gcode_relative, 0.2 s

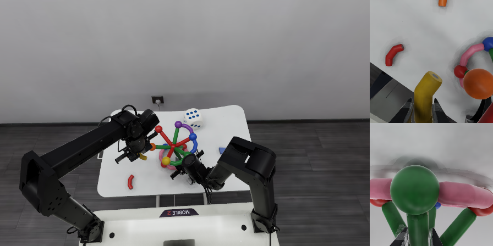R 282 -13 59, 69 43 -58, -58 81 -9, 17. L 247 137 185, 10 9 -99, 61 -79 -2, 16. Camera -101 -23 925, 54 -2 -84, -5 -100 -1

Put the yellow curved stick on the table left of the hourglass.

T1 G91 G1 X0.0 Y0.0 Z0.0 A0.0 B0.0 C0.0 S0.0
T2 G91 G1 X11.8 Y45.6 Z-26.9 A-0.2 B1.0 C-13.9 S0.0
